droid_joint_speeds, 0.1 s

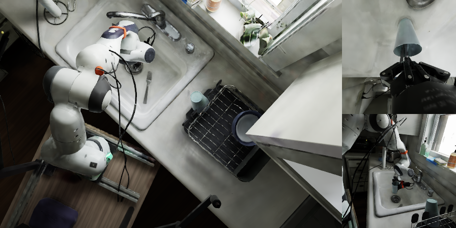R joints 8 36 -5 -120 81 130 -148, 546 167 153, 10 73 -68, -99 13 -1, 8. Camera 274 -294 1629, 3 2 -100, 42 -91 0

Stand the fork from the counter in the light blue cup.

[-0.09, 0.03, 0.07, 0.01, -0.02, -0.01, -0.06, 1.00]
